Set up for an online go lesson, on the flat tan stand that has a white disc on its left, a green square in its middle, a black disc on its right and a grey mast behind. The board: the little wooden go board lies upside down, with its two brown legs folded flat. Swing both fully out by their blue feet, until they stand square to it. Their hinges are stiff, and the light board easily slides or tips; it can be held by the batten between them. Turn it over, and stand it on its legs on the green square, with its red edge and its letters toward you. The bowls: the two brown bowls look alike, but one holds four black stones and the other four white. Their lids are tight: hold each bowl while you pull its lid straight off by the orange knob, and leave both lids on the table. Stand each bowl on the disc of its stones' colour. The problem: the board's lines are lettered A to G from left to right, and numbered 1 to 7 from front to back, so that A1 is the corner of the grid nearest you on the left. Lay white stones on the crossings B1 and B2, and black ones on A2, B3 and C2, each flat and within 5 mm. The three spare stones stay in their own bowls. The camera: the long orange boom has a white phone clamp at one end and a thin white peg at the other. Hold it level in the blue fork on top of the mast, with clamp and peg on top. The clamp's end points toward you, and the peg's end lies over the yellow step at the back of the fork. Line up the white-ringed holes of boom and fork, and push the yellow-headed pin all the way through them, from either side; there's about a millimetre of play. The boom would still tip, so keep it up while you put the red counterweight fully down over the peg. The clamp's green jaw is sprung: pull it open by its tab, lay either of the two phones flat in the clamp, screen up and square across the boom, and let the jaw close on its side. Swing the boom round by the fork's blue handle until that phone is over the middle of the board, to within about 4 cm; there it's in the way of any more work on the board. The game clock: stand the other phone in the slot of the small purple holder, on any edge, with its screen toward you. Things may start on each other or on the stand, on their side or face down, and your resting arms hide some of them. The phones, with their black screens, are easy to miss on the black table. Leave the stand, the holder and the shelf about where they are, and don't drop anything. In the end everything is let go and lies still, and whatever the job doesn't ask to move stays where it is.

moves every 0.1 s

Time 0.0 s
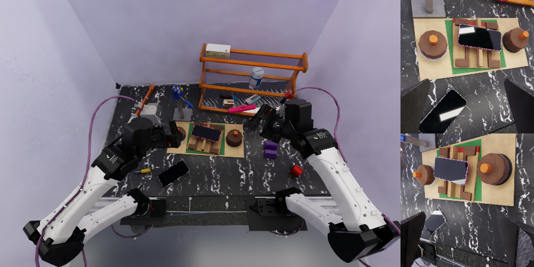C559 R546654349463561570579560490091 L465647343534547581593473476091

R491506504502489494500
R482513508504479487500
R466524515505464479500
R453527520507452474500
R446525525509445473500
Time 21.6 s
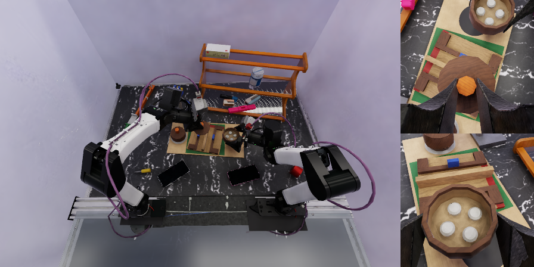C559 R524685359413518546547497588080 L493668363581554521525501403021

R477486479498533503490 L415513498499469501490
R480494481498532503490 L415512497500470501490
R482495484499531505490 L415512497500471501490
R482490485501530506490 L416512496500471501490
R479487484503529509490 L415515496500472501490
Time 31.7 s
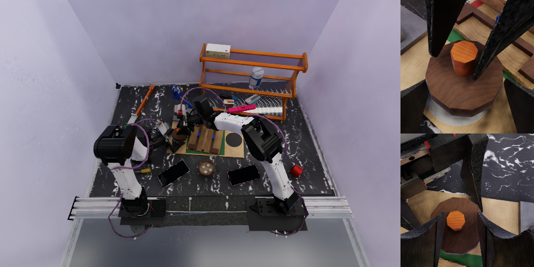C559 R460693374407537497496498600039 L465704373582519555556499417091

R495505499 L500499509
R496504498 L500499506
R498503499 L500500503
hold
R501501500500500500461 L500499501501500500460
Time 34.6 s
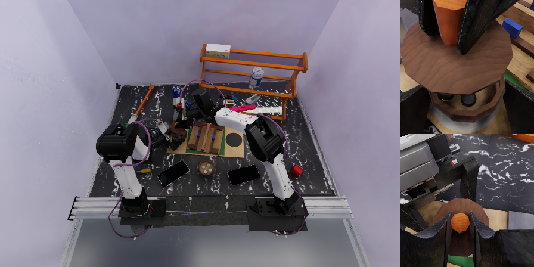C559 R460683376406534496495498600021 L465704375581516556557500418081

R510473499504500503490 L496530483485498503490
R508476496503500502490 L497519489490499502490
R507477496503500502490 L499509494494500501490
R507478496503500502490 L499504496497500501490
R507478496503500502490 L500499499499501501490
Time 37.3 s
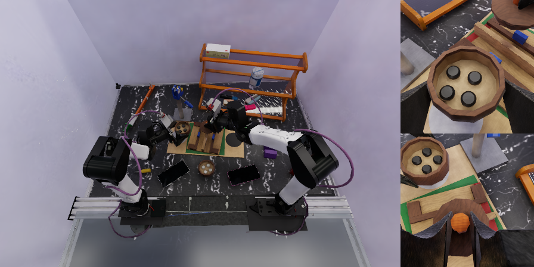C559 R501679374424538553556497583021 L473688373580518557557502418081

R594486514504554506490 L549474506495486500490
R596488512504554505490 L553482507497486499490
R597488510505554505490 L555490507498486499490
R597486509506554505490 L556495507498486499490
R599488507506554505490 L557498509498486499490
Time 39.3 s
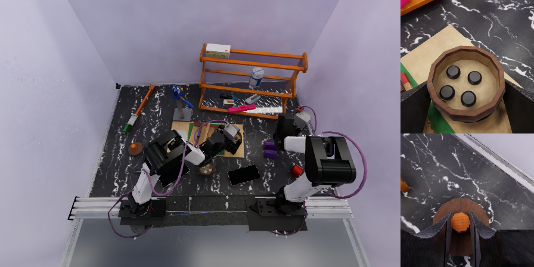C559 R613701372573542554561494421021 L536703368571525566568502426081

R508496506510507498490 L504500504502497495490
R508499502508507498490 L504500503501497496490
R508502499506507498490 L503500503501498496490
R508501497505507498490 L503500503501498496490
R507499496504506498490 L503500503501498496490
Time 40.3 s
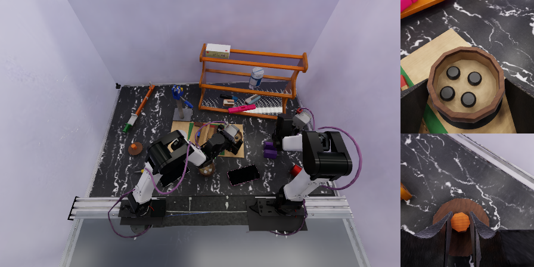C559 R614702374575538554559498419021 L537704369570522568569500428090

R504499495501504499490
R503499497
R501499499
hold
hold
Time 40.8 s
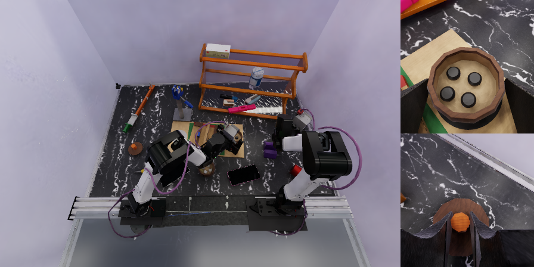C559 R615702372577537551556498417021 L537704369570521568569500428091

hold
R499499501500499500525
R499499501500499500525
R500499501500499500523
hold
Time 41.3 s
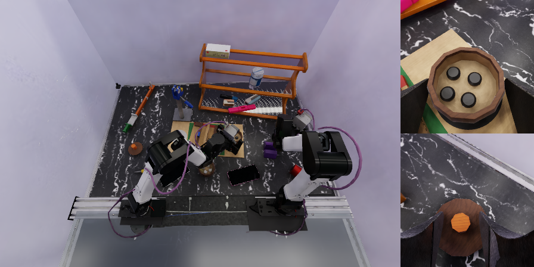C559 R615702372577537551556498417044 L537703369570521568569500428091

hold
hold
hold
hold
hold
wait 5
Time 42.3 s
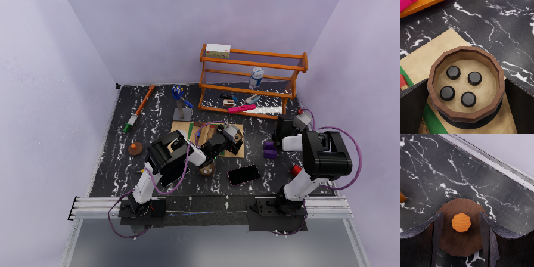C559 R615702373577537552556498417044 L537704369570522568569501428091

hold
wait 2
R494490497 L499476499501500498500
R489482493 L498453498503500496500
R484471488 L494442494502500497500
R480467485 L490439491501500498500
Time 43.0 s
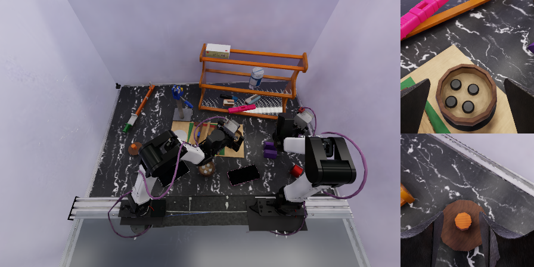C559 R612695372576536554558500418044 L538690369571517568569500428091

R481475484 L473463473497502504500
R486483484496503500500 L457492457492503510500
R493492489496504500500 L443517442490505513500
R496495494497504500500 L440523436491506511500
R498494499499503500500 L440526437493506509500
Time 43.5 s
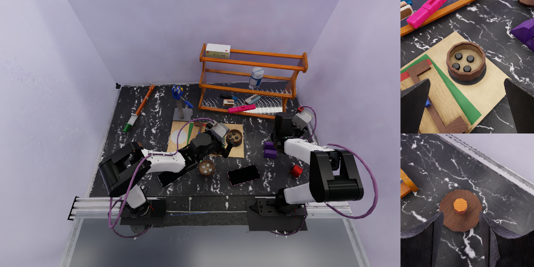C559 R608691367576538553558498419044 L520681352572524565567501426091

R498493501 L442528438493506508500
R498492502 L448526444494505507500
R498491503502502500500 L453525449494505506500
R498492503502502500500 L460527457495504505500
R499494502 L464531463495503505500
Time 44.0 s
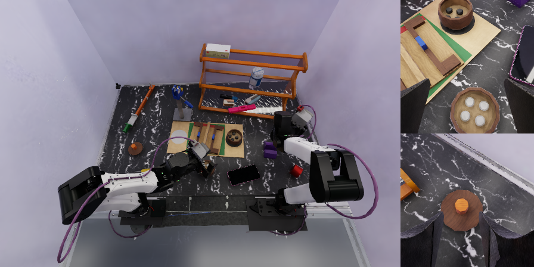C559 R608690368577538552557498418044 L502684332576528559561501421091

R500498500 L470535469495502505500
L473536474495501505500
L478530481496500505500
L482526485496500504500
L488519491497499503500
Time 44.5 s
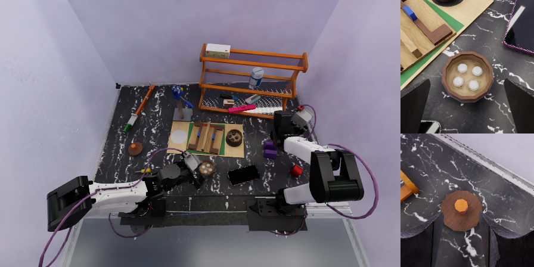C559 R608689368577537551556498417044 L495691323577531556558501419091

L491516495497499503500
L493515498497499503500
L494513499497499503500
L494513499497499503500
L494513498497499503500
L494513498497499503500
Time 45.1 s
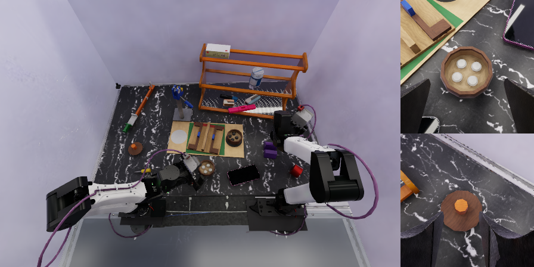C559 R608689368577537551556498417044 L494693323577532555558501419091

L496511498498499502500
L497507499
L499502500
L501497502
L501495502
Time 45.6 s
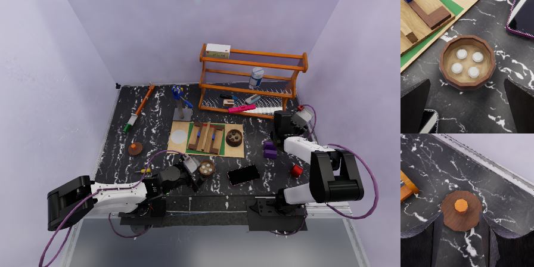C559 R608689368577537551556498417044 L492696322575536555559501419091

L502495502
L502495502
L502495501
L502496501
L502496501
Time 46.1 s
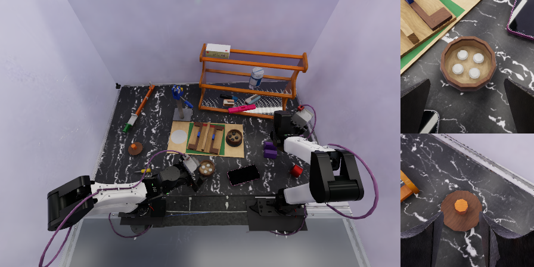C559 R608689368577537551556498417044 L492696322575535556559501419091

L501497501
L501498500
hold
hold
L511497506502500496500
L522495512504500492500
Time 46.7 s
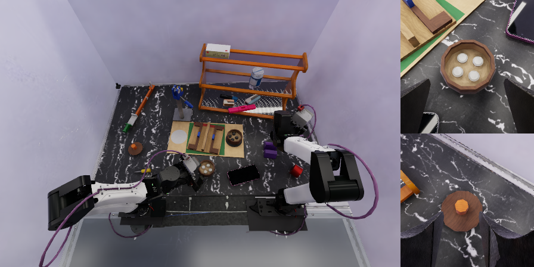C559 R608689368577537551556498417044 L494695323576533556559500419091

L527506516503500493500
L528514517502500496500
L524511516502500497500
L524502517503500495500
L519495512503501495500
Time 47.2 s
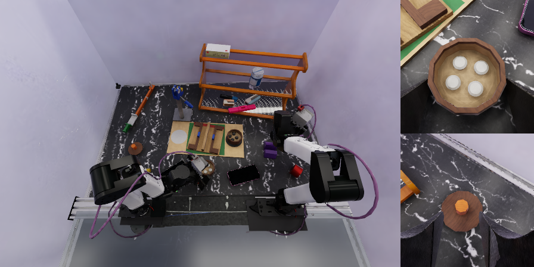C559 R608689368577537551556499417044 L499707327574538556560501420091

L512494508502501496500
L508493504502501497500
L507494503501502498500
L506496502
L505497502
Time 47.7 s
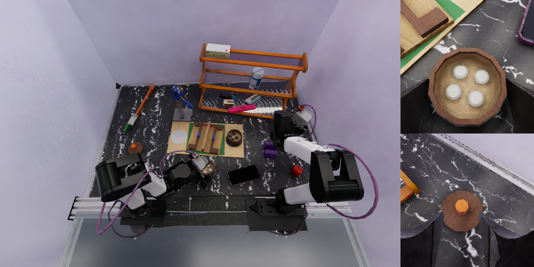C559 R608689368577537552556499417044 L501706328575535557561500420091

L504498502
L503499501
hold
hold
L499502499500500501460
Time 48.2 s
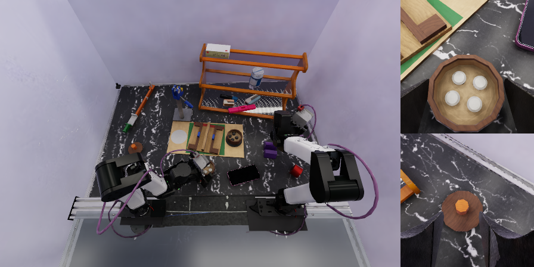C559 R608689368577537552556499417044 L502705328576534556559500419086

L499503499500500501460
L499502500500499501460
L499502499500499501460
L499502499500499501460
L499502499500500501460
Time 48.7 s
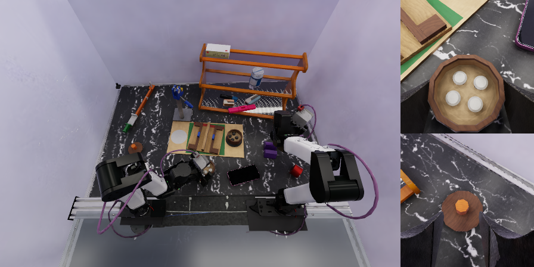C559 R608689368577537552556499417044 L502705328576534556559500419080

L498493500
L498485500
L498474500
L499465501
L500468501
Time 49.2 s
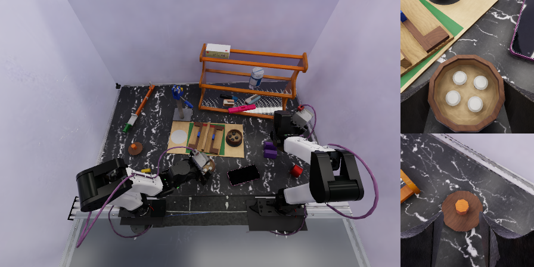C559 R608689368577537552556499417044 L502696329576532556559500419080

L498478500
L497494498498500504490
L496501498498500504490
L498500499
L500495500
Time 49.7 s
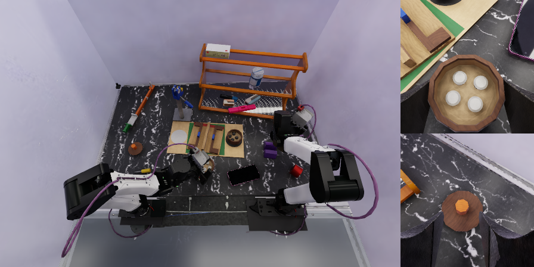C559 R608689368577537552556499417044 L501695328575537555559501419080

L502491501
L503490501501500497490
L503489502502499497490
L503491502501500497490
L502495501
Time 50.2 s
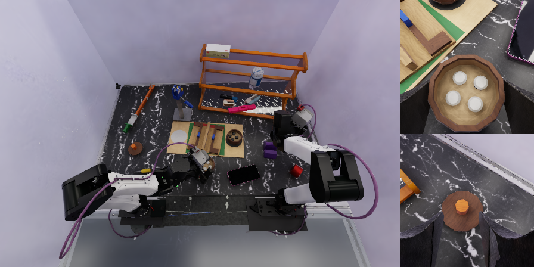C559 R608689368577537552556499417044 L501693328575535556559501420080

hold
hold
hold
L494489508
L488478516
L480469522499504501490
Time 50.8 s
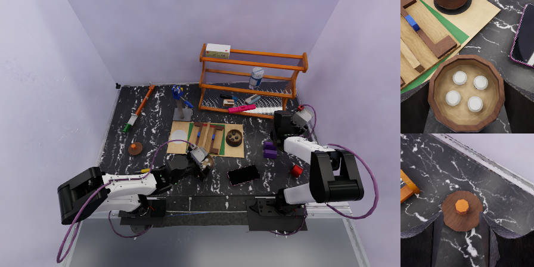C559 R608689368577537552556499417044 L500688332575533558561500421080

L476469523498510503490
L470482529498512505490
L467497533498512506490
L465510538498510505490
L465513540498510504490
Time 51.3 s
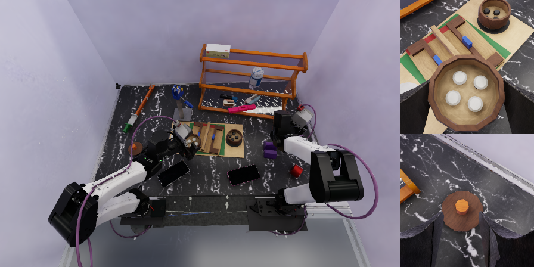C559 R608689368577537552556499417044 L484678352574531560562502422080

L467512544500509502490
L467508547503508501490
L471518545504507500490
L474527542505506499490
L481534533504506499490
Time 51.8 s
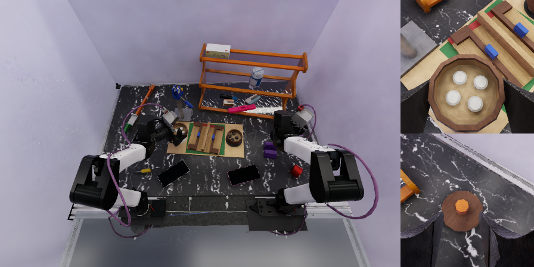C559 R608689368577537552556499417044 L468688372572535560564501423080

L485534525504505499490
L494525516505505499490
L499519509505504498490
L503514504504504498490
L503513500503504498490
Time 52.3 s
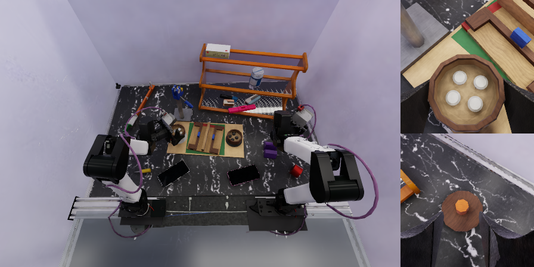C559 R608689368577537552556499417044 L465698377572535560564501423080

L502515496501504499490
L502518493499504499490
L501516491498503499490
L501514490497503499490
L501510490498503499490
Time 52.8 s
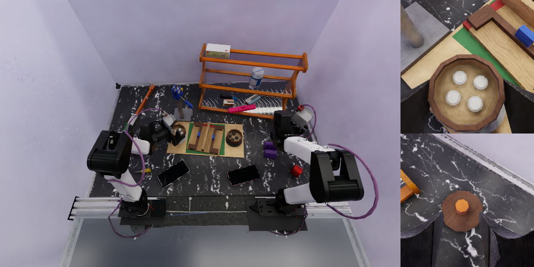C559 R608689368577537552556499417044 L465701379572534560563503423080

L501510489497503499490
L501510489497503499490
L500511489497503499490
L500511489497502499490
L500509491497502499490
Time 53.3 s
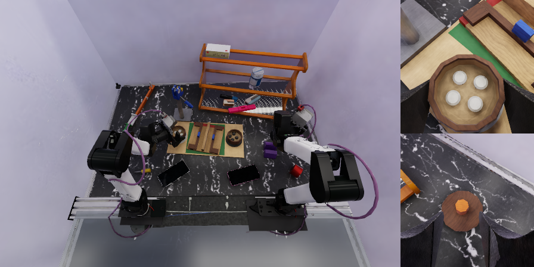C559 R608689368577537552556499417044 L465702377574534559562501422080

L501504495498501500514
L501502498499501500513
L500502499499500500512
L500502499
hold
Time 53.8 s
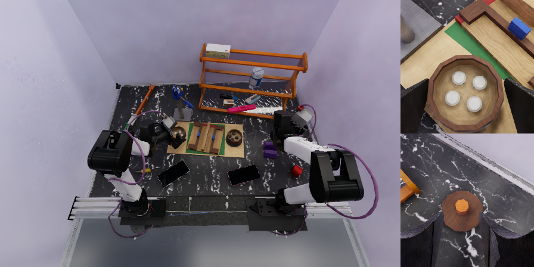C559 R608689368577537552556499417044 L465703376575534558561501421091

L499502499
L499502500
L499502500
L500502499
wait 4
R489500493498499500490 L494491496
R477501486495498501490 L488481491
R454495482494494502492 L482469486
R440486479495493502500 L479457483
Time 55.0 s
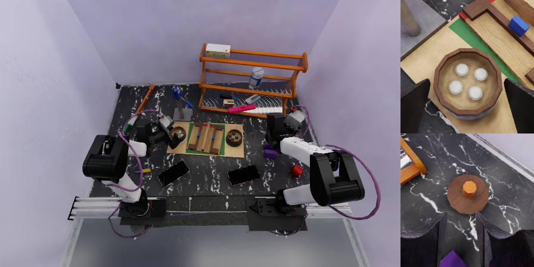C559 R598692366572542555563493423035 L461698375573534560563500423091

R429478482498492503500 L483461483
R424474486501491503500 L488474481498504500500
R423480486501491504500 L496490484496504500500
R424488484499491503500 L500497489496504500500
R425494485497491502500 L502495495499503500500
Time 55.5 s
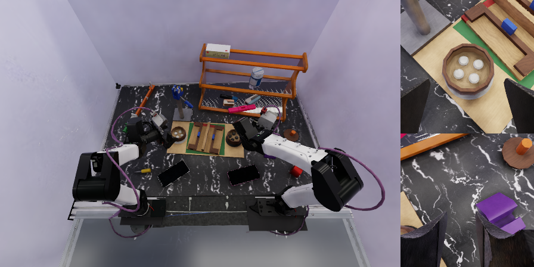C559 R562687362554548569580496440035 L457691370573535559563499423091

R424496486497490501500 L502493498501503500500
R423493487498489502500 L502490500502503500500
R421492488498488502500 L502489500503503500500
R419493490498488503500 L502489501503502499500
R417496490498487504500 L501489503503501499500
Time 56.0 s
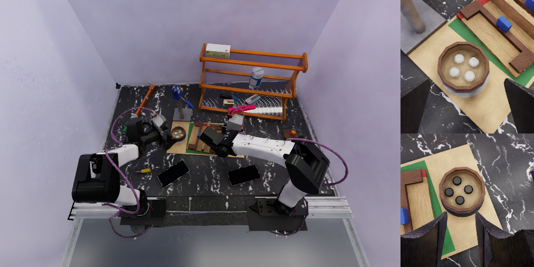C559 R528687359537552577591496459035 L458691369574536557562499421091

R421503490497487504500 L500492504
R427506490497488504500 L500495504
R439508492497490503500 L499498502
R447507494498492503500
R461503496499494502500
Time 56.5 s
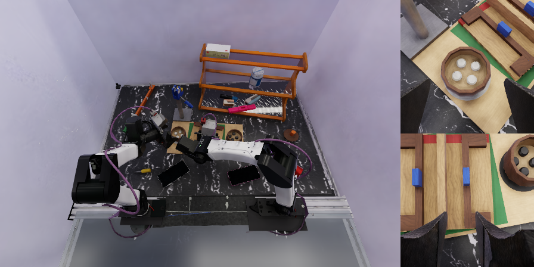C559 R503692355524556579596497473035 L458689370574534558561500421091

R469500498500496502500
R481495500500498502500
R488493501
R494491501
R496492501
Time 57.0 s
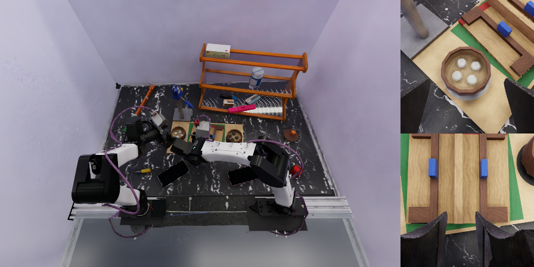C559 R496694354520557579597498477035 L457689370574534558561500421091

R496491501
R496491501
R497492501
R500496500
R502499499
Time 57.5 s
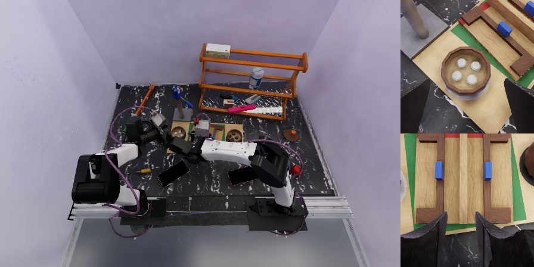C559 R495692355519557580597500477035 L457689370574534558561500421091

R502500499
hold
hold
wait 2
R498509510501499502500
R496518520502499503500
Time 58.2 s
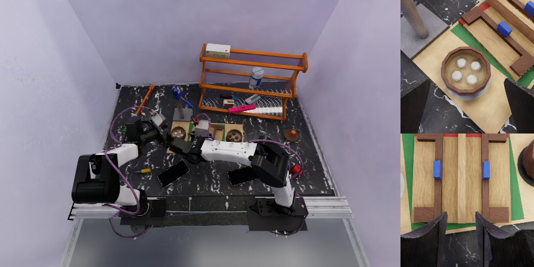C559 R495692355519557580597500477035 L457689370574534558561500421091

R499527525502499503500
R506537527
R513538522499501498500
R512532517498501498500
R508521510
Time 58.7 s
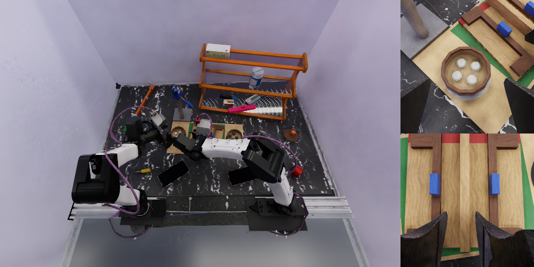C559 R496701363520556580597500476035 L457689370574534558561500421091

R506514506
R506511503
R506510502
R507510502
R507510501
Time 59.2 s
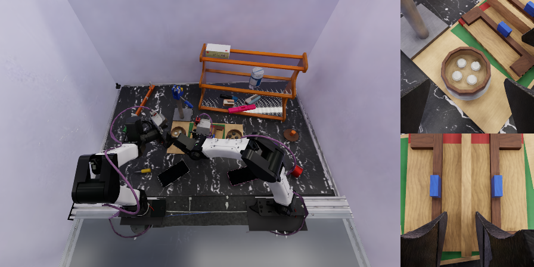C559 R496702363519556580597500477035 L457689370574534558561500421091

R506509501
R504506501
R502502502
hold
R500501500500500500465
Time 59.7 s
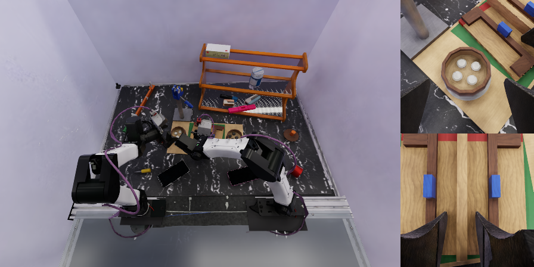C559 R497704364519557580597500477029 L457689370574534558561500421091

R500501499500500500465
R501501499500500500478
R500501499500500500489
R500501499500500500489
R500501499500500500489
R501486499
R501470499
R501461500
R501451500
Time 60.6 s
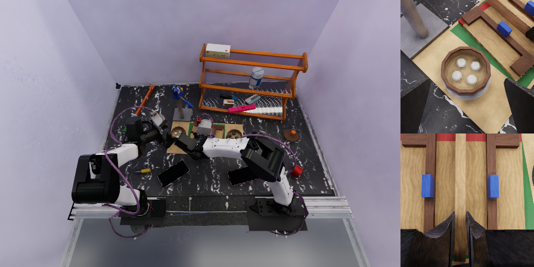C559 R498703363520558579597498477012 L457689370574534558561500421091

R500453501
R499456502503500503490
R497459504504501504490
R494461506506501505490
R494461507506501505490
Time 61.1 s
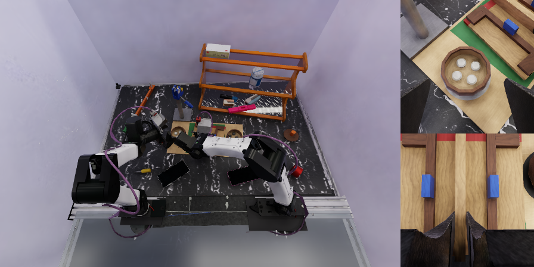C559 R499701361522560577597493478012 L457689370574534558561500421091

R493462507506501506490
R494464507506501506490
R495471506506501505490
R498484504504501502490
R502498502
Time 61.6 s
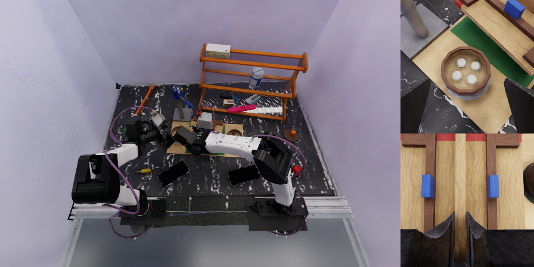C559 R496690363517558580597501478012 L457689370574534558561500421091

R504506502501501497490
R503507501
R502507501
R502507501
R501508501
